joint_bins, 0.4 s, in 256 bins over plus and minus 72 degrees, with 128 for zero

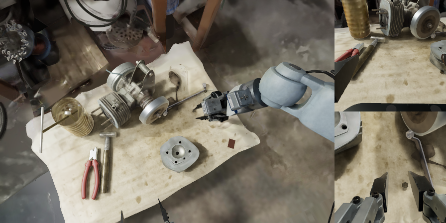R joints 16 65 -59 49 30 -16 -51, 719 -77 74, 30 46 -83, 95 -16 25, 28. L joints 77 -79 -31 -116 -8 24 6, 546 202 121, 96 -15 -23, -16 -99 -2, 101. Camera 551 120 767, 30 -15 -94, -44 -90 0

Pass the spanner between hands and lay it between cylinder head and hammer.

131 149 114 97 109 141 130 65 128 128 128 128 128 128 128 255
